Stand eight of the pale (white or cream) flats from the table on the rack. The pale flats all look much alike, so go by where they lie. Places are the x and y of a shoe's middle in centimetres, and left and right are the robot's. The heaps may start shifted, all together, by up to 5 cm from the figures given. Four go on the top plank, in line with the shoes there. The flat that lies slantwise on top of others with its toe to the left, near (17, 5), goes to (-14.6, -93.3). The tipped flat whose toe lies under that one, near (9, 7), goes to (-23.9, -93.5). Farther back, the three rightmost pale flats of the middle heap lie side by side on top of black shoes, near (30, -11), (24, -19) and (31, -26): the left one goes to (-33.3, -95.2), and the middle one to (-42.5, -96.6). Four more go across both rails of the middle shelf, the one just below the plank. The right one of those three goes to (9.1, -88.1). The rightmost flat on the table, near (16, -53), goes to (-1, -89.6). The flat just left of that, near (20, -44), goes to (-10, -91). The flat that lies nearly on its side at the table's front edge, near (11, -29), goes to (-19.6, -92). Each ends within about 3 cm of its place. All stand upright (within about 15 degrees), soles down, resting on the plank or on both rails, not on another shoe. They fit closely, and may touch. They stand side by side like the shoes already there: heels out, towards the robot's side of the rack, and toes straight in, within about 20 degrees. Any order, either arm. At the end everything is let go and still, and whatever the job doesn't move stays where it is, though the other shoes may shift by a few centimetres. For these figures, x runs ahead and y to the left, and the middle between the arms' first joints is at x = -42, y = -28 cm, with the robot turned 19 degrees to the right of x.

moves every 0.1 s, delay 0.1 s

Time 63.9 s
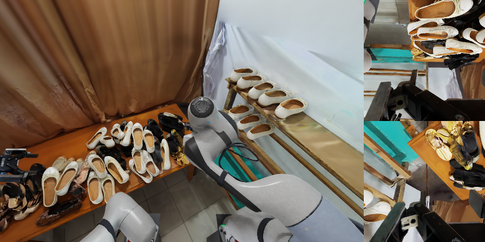C547 R524650368511588546401505514064e591616247 L344659327561571535450500586088e391649239

R415557503495474501500
R414557502495476501500
R413557501494477501500
R414556500494478501500
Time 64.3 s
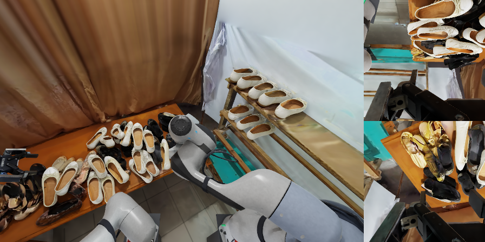C547 R500666367501588548401507490064e588613254 L344659327561571535450500586088e391649239

R414555501495478501500
R415555502496479501500
R414554502496480501500
R413553501496482501500
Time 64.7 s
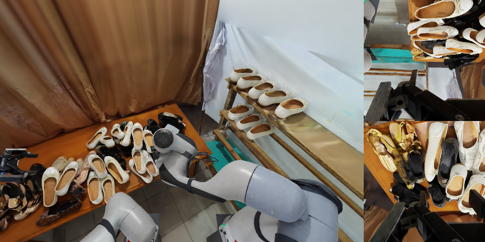C547 R477683364491588546405507469064e580611266 L344659327561571535450500586088e391649239

R411553501495484502500
R409553501495486503500
R408555502494486504500
R407556501494487504500
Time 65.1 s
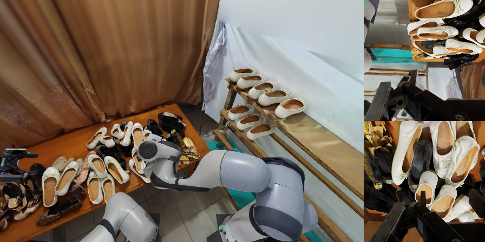C547 R455698361484588544413508452064e569611284 L344659327561571535450500586088e391649239

R406558501494487504500
R406559500494488504500
R406560501494488503500
R411559503495489503500
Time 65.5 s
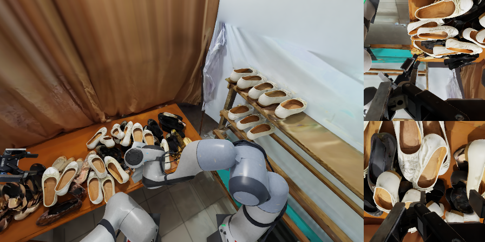C547 R431714358475589539421505439064e555619303 L344659327561571535450500586088e391649239

R414558504496490503500
R428550506497492502500
R440542508498493502500
R460528510499496501500
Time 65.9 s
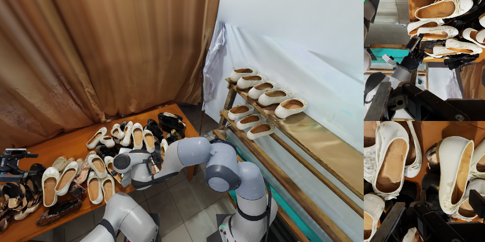C547 R410728355469589533428501430064e541632315 L344659327561571535450500586088e391649239

R476516512
R487509513
R493506512
R495507511
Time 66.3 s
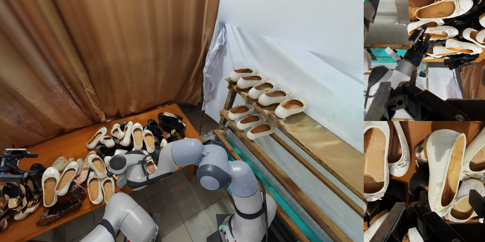C547 R403732355467589532430500428064e535638317 L344659327561571535450500586088e391649239

R496509510
R496509508
R495508505
R496506502
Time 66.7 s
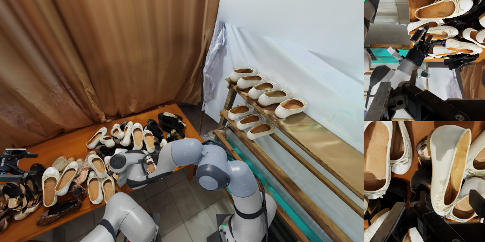C547 R403733357467589532430501428064e534639318 L344659327561571535450500586088e391649239

R498503500
hold
R502498499
R502497499
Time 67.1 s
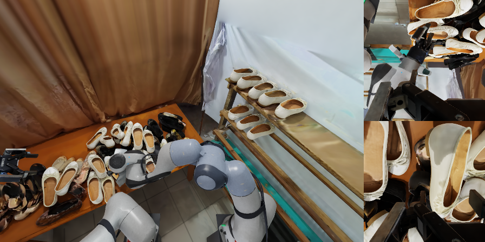C547 R401734358467589532431500428064e533641319 L344659327561571535450500586088e391649239

R503498499
R503498499
R503498499
R503498499
R503498499
R503498499
R502498499
R502498499
R502498498
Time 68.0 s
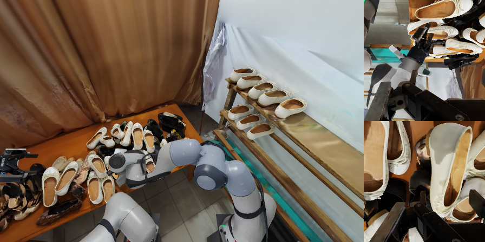C547 R401734358468589532430500428064e533641319 L344659327561571535450500586088e391649239

R502499498
R502500498
R502501498
R502502499
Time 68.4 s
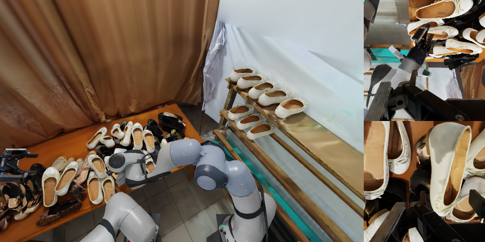C547 R401733358468589532430500428064e533641318 L344659327561571535450500586088e391649239

R502502499
R502501499
hold
hold
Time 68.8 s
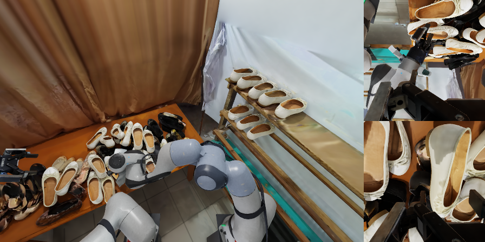C547 R402734357468589532430500428064e533640318 L344659327561571535450500586088e391649239

hold
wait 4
R500515501
R501529501
R500545500
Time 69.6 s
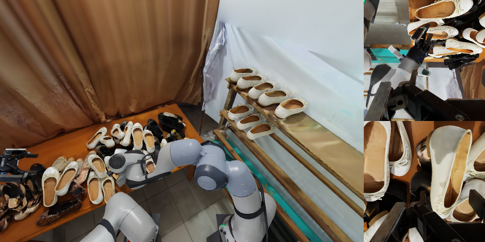C547 R403735357469589532430501428064e533640318 L344659327561571535450500586088e391649239

R496555499
R491554498
R488549498
R486535499501500503500
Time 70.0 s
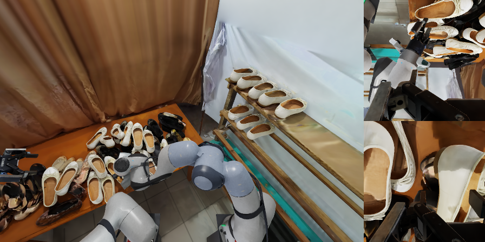C547 R406748357470590531430501428064e532643319 L344659327561571535450500586088e391649239

R485522500501500503500
R485512502502500503500
R484507503502500504500
R486506506502500504500
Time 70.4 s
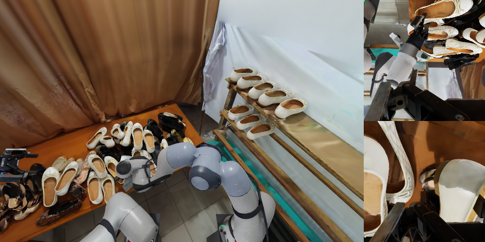C547 R406754357470591530431501428064e530646320 L344659327561571535450500586088e391649239

R490506508502500504500
R493506511502500503500
R496506512502500503500
R497506511502500503460
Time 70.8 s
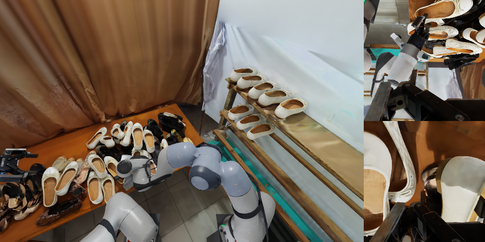C547 R407754358470590530430501428064e530646320 L344659327561571535450500586088e391649239

R497506510502499503460
R496506506501499503460
R495506503501499502460
R495505502501499502467
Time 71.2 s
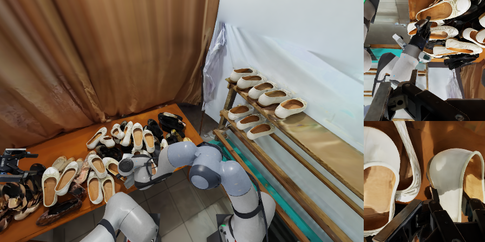C547 R407754361469590530430500429027e530646321 L344659327561571535450500586088e391649239

R495505502502499502479
R494505501502499502490
R494505501502499502491
R494493501501499502491
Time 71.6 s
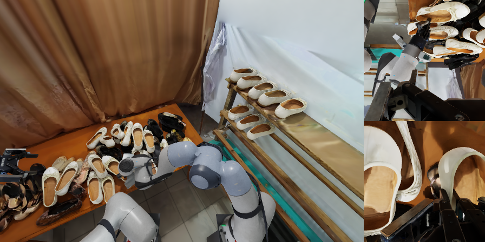C547 R408754361469590531430501428010e531646321 L344659327561571535450500586088e391649239

R494482501
R495461501
R495442501
R497434501
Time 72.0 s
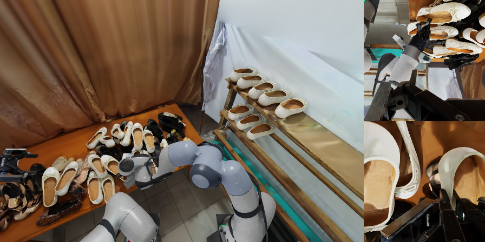C547 R406751361467589531431500428009e532645321 L344659327561571535450500586088e391649239

R501435500
R503455497
R504474496
R504490495
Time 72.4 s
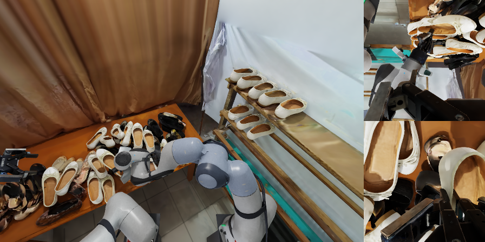C547 R405734363466588533431500428009e535639319 L344659327561571535450500586088e391649239

R504497495498500498491
R504498496498500498491
R503497496498500498491
R503496497
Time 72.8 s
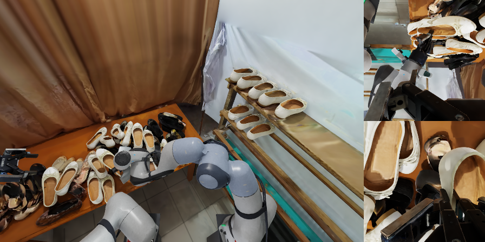C547 R406734362466588532430500428009e536638319 L344659327561571535450500586088e391649239

R502495498
R501494499
R501495500
R500498500
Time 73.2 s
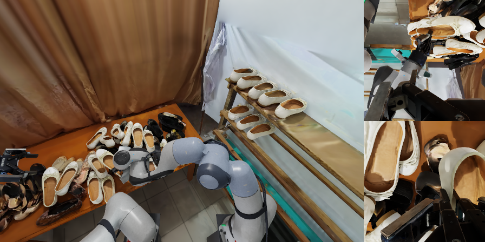C547 R406733361467589531431500428009e536638318 L344659327561571535450500586088e391649239

hold
hold
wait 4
R511491499499504500491
R521480498498509500491
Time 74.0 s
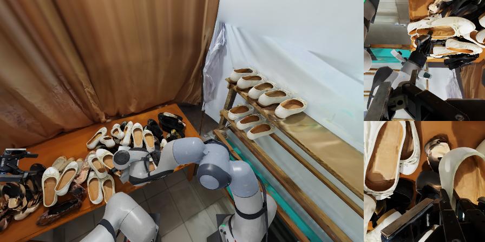C547 R406733361468589531430500428009e537637318 L344659327561571535450500586088e391649239

R540462496496516500491
R555446493495523500491
R568434490495528500491
R576429489495531499491
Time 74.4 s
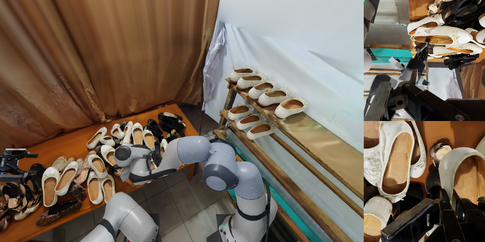C547 R414724361472591530421496439009e542630314 L344659327561571535450500586088e391649239

R580428488495533499491
R581430489495534500491
R579431490495535500491
R577432491495535501491
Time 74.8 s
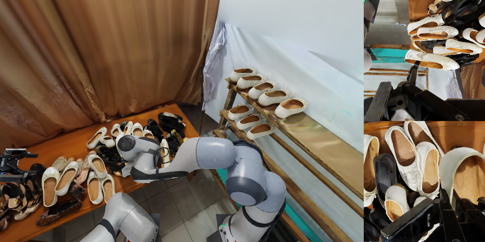C547 R436703357484594529406494467009e557617300 L344659327561571535450500586088e391649239

R575433492495535501491
R573432493495535501491
R573433494495535502491
R572433494495534502491
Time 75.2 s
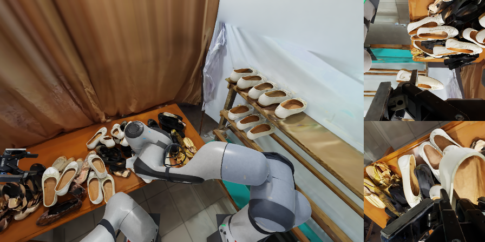C547 R458683354495597525400495501009e569611284 L344659327561571535450500586088e391649239

R572433493496533503491
R571433492496532503491
R571433491497531503491
R571433490497530504491
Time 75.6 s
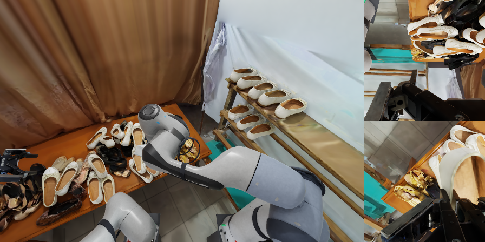C547 R481665350503598519405497532009e578610272 L344659327561571535450500586088e391649239

R572435489497529504491
R573436489497528504491
R574439488498527504491
R575440487498526505491
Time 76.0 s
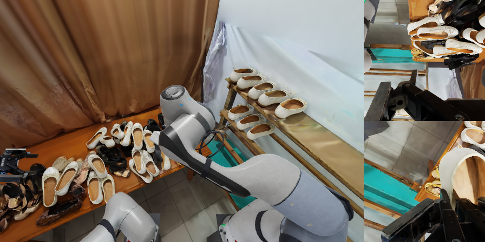C547 R504648345506599513417498556009e585611261 L344659327561571535450500586088e391649239

R576443485499525505491
R577445484499524505491
R578448482500523505491
R578450481500522506491
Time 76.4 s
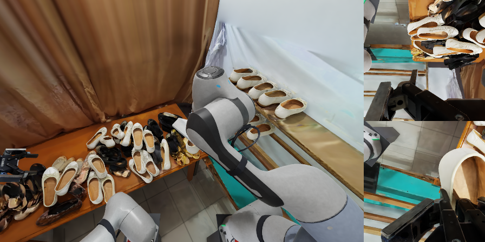C547 R528632339506600508431499572009e590614252 L344659327561571535450500586088e391649239

R579452481501522506491
R580453480501522506491
R582455482501521505491
R584456485502520504491
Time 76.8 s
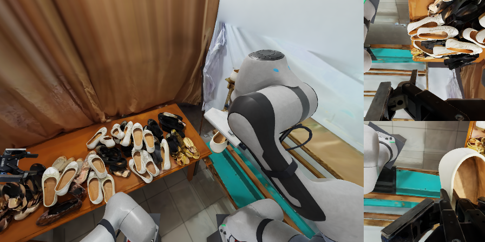C547 R551619330502600504446497584009e593617245 L344659327561571535450500586088e391649239

R588460493502518503491
R593464500502517501491
R595472510502515500491
R596479517501514499491
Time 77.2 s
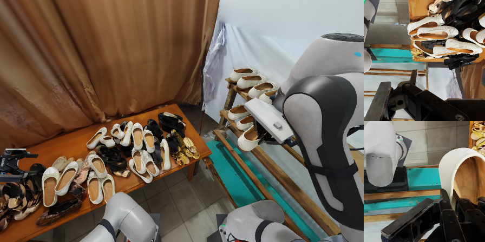C547 R576609325497600504460495591009e595618243 L344659327561571535450500586088e391649239

R593487528500511499491
R591493536499509498491
R587499546499507497491
R584503553499506496491
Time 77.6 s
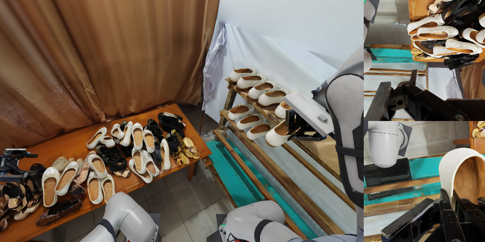C547 R602607328494600505466493594009e597618246 L344659327561571535450500586088e391649239

R582506558500505495491
R582507558500505495491
R579506554500505495491
R577505550500505494491
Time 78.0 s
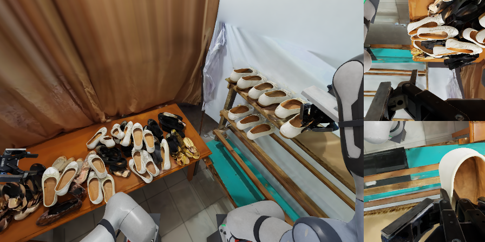C547 R623612341492600505467493594009e599614254 L344659327561571535450500586088e391649239

R568503544500505493491
R560502539500504493491
R548503534500504493491
R540505531500504494491
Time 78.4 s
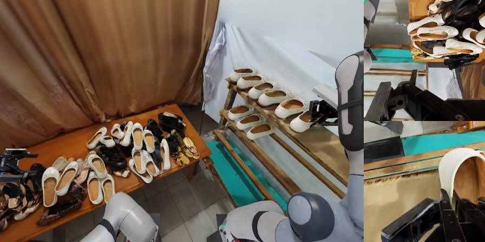C547 R641616351492600505468493595009e600612264 L344659327561571535450500586088e391649239

R527509527500504494491
R517512523500503495491
R511513518500503495491
R509514514501502496491
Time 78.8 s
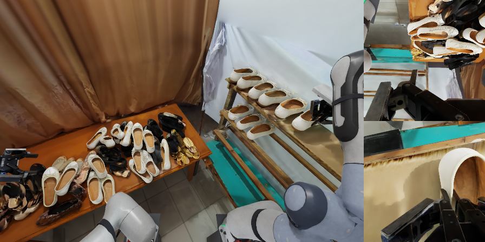C547 R647620356494600504469494595009e600611269 L344659327561571535450500586088e391649239

R509513511501503496491
R508511508501503496491
R508507506502503496491
R508503504502503495491
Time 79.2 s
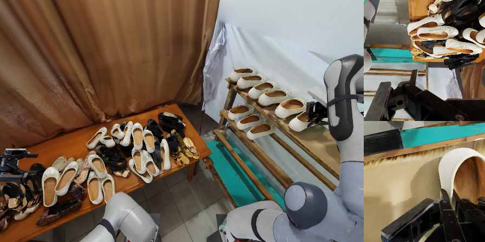C547 R647625359494600503468495595009e600611268 L344659327561571535450500586088e391649239

R508500503503504495491
R508499503502504495491
R508498504502504495491
R508498504502504495491
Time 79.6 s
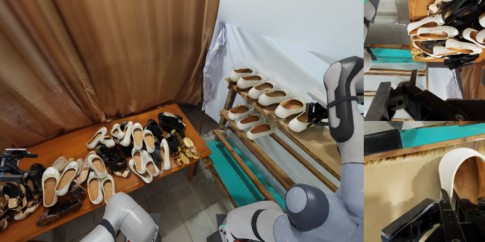C547 R647625359494600504468495595009e600611267 L344659327561571535450500586088e391649239

R507499503501504496491
R504499502501503497491
R502499501
R501500500
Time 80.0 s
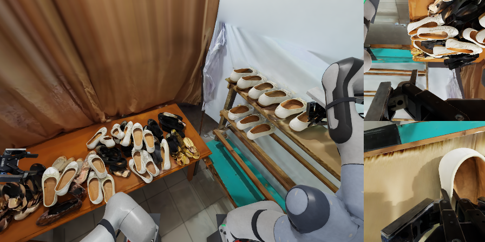C547 R649625360498600505471494595009e600612267 L344659327561571535450500586088e391649239

hold
hold
hold
hold
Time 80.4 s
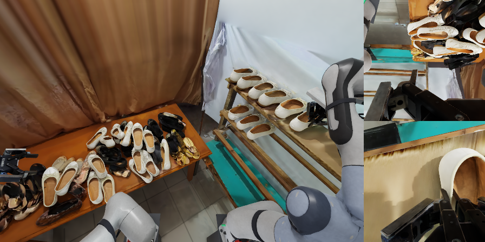C547 R649625359498600505471494596009e600612266 L344659327561571535450500586088e391649239

hold
R500499501500500500516
R500498501500500500516
R500497501500500500516
R500497500499500500507
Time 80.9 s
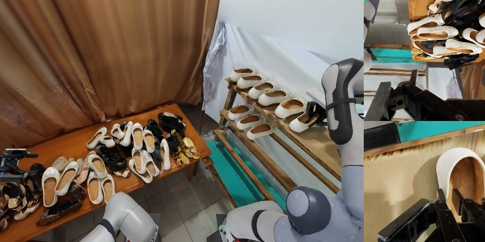C547 R649625360498600506471494596021e600612266 L344659327561571535450500586088e391649239

R499483499
R499468498
R484454489
R469445483
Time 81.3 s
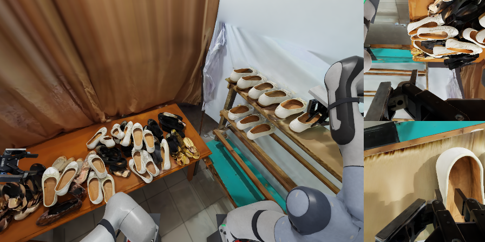C547 R649621358499600507472493596025e600612266 L344659327561571535450500586088e391649239

R446449477497499501500
R429456475497499501500
R415472479498498501513
R409486481499497501513
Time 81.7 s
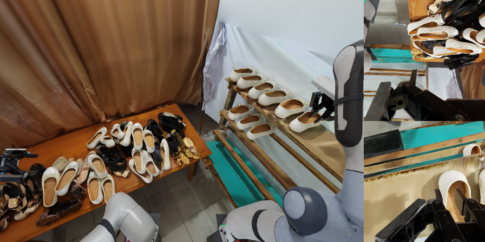C547 R634606351500600507471493595026e598611267 L344659327561571535450500586088e391649239

R408507491501495501512
R409525500501493501500
R413543512502491501500
R418555521502490501500
